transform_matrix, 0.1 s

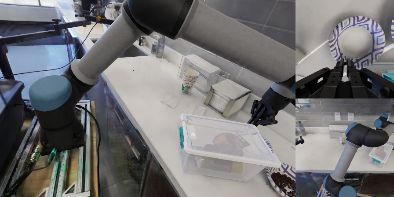R 690 -259 101, -11 7 -99, -50 -86 -1, 7. Camera 87 -486 478, 39 73 -57, 91 -39 12
matrix: 0.857 -0.502 -0.115 0.690 -0.497 -0.865 0.073 -0.259 -0.136 -0.006 -0.991 0.101; gripper: 0.007

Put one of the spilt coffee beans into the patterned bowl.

matrix: 0.856 -0.502 -0.120 0.689 -0.497 -0.865 0.075 -0.262 -0.142 -0.004 -0.990 0.097; gripper: 0.000
